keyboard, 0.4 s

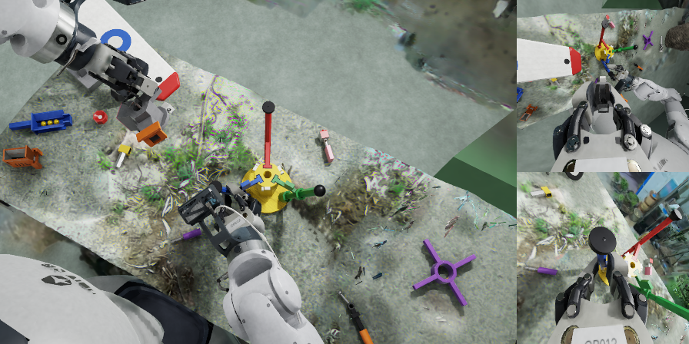R -52 851 269, -25 46 85, 81 -39 44, 12. L -162 604 355, 55 84 3, 70 -43 -57, 24. Camera 956, 0 94 34, 100 0 0

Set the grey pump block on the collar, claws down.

R> x12 L> d90 f32 w10 k2 q11 j15 x24
